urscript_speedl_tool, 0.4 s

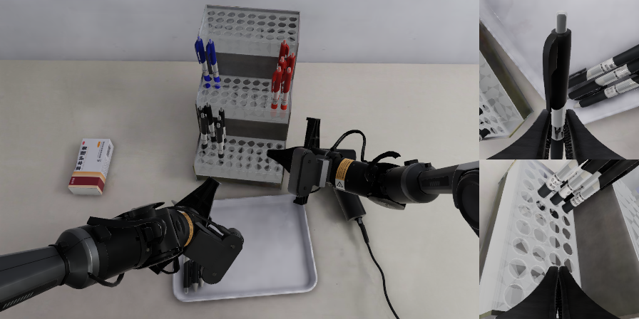R 59 643 408, -78 38 49, 14 -66 74, 0. L -82 610 250, 13 90 42, -57 41 -71, 10. Camera 718, -1 85 52, 100 2 0

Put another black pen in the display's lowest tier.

speedl(in_tool([0.000, 0.000, 0.000, 0.00, 0.00, 0.00]), a=5) # right
rq_move(255) # right
speedl(in_tool([-0.062, -0.009, -0.025, 0.37, 0.16, -0.56]), a=5) # left
rq_move(255) # left
